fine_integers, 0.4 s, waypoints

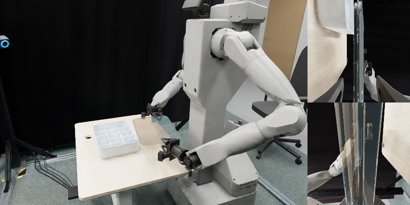R 305 -73 130, 13 99 -1, 0 -1 -100, 6. L 380 172 115, 32 -95 0, 1 0 100, 43. Camera 778 1106 714, -32 -88 -34, -94 35 0
30469,-7348,13036,-15790,1031,-1023,588,38050,17241,11519,15557,2605,2471,4325

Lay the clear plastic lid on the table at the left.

30459,-7355,13018,-15791,1033,-1019,0,38561,16298,11678,15532,2568,2534,4217
